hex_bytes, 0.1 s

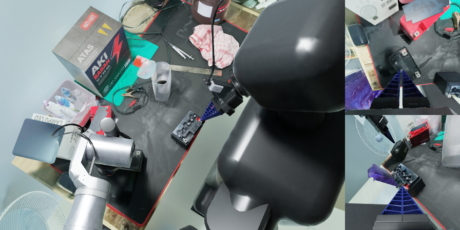R 112 915 258, -73 46 -51, -26 50 82, 0. L -170 894 114, -11 99 8, 61 0 79, 8. Camera 1010, 1 96 28, 100 -1 0

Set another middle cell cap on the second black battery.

800800800800800800FFF7FD7F4818800800800FB9
